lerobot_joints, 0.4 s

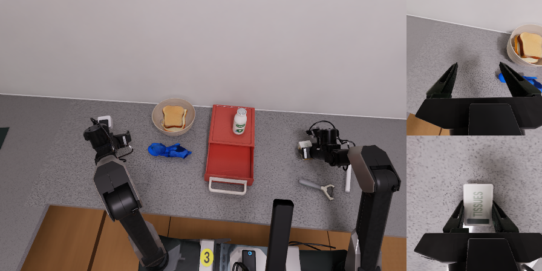R joints 8 124 -64 -11 3 -4, 467 -257 22, 56 14 -82, 23 -97 0, 49. L joints 35 98 -52 -15 -17 10, 384 531 183, 79 22 -57, 26 -97 -1, 94. Camera -102 147 1002, 53 5 -85, 8 -100 -1
{"right_j1.pos": 7.6, "right_j2.pos": 124.1, "right_j3.pos": -64.0, "right_j4.pos": -11.5, "right_j5.pos": 3.5, "right_j6.pos": -4.2, "right_grip.pos": 52, "left_j1.pos": 34.9, "left_j2.pos": 98.2, "left_j3.pos": -52.1, "left_j4.pos": -14.9, "left_j5.pos": -17.3, "left_j6.pos": 9.9, "left_grip.pos": 99}

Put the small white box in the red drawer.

{"right_j1.pos": 7.9, "right_j2.pos": 123.3, "right_j3.pos": -64.6, "right_j4.pos": -10.2, "right_j5.pos": 3.4, "right_j6.pos": -4.0, "right_grip.pos": 39, "left_j1.pos": 34.9, "left_j2.pos": 98.2, "left_j3.pos": -52.1, "left_j4.pos": -14.9, "left_j5.pos": -17.3, "left_j6.pos": 9.9, "left_grip.pos": 100}
